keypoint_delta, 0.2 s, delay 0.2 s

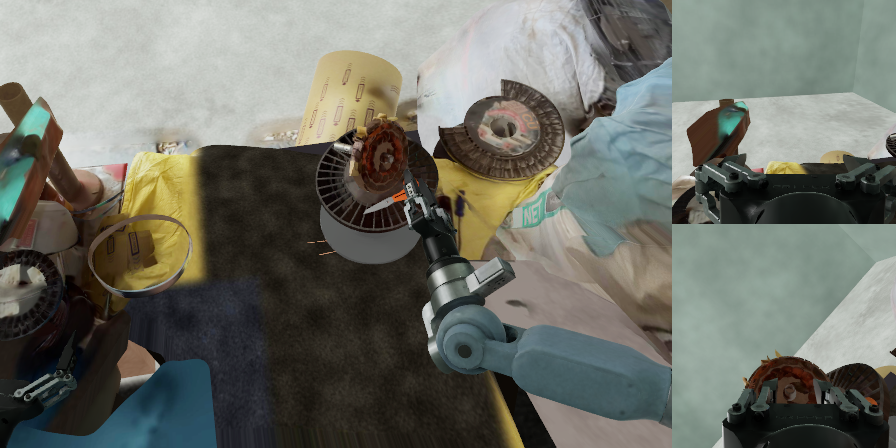R 132 889 554, -21 11 97, 64 76 6, 40. L -383 766 254, 6 27 96, 100 0 -6, 104. Camera 1106, 0 88 47, 100 0 0

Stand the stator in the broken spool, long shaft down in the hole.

R495509514494499496486490500
